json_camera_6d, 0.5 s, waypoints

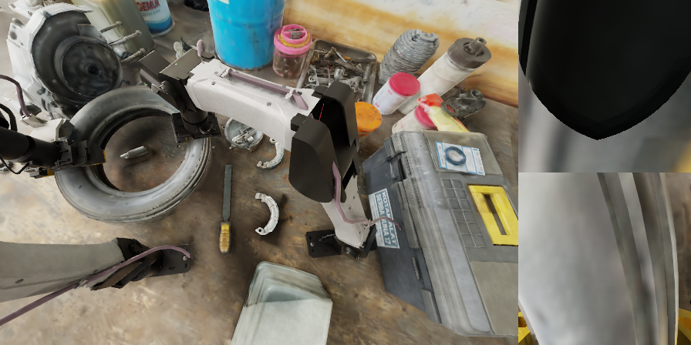R -180 -108 500, -27 18 94, 92 -23 31, 62. L -484 -24 461, -8 19 98, 95 -27 13, 81. Camera 542, 5 -35 -94
{"right": {"position": [-0.180, -0.108, 0.500], "rotation": [-0.273, -0.956, 0.106, 0.923, -0.229, 0.310], "gripper": 0.062}, "left": {"position": [-0.484, -0.024, 0.461], "rotation": [-0.293, -0.943, 0.156, 0.953, -0.275, 0.130], "gripper": 0.081}}

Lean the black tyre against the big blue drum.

{"right": {"position": [-0.144, -0.167, 0.441], "rotation": [-0.200, -0.973, -0.116, 0.922, -0.227, 0.313], "gripper": 0.021}, "left": {"position": [-0.454, -0.093, 0.413], "rotation": [-0.227, -0.972, -0.064, 0.966, -0.233, 0.115], "gripper": 0.040}}
